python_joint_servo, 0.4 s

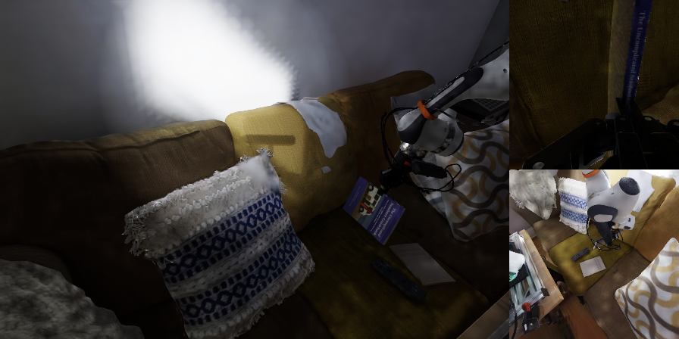R joints -35 49 16 -113 15 158 -27, 560 -147 340, 9 28 -95, 19 94 30, 6. Camera 71 738 999, 69 -45 -56, -50 -86 8
arm.servo_j([-0.613, 0.851, 0.284, -1.972, 0.265, 2.764, -0.475])
arm.gripper.move(0.006)

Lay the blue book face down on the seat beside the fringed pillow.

arm.servo_j([-0.325, 0.634, 0.145, -2.211, 0.200, 2.861, -0.235])
arm.gripper.move(0.000)
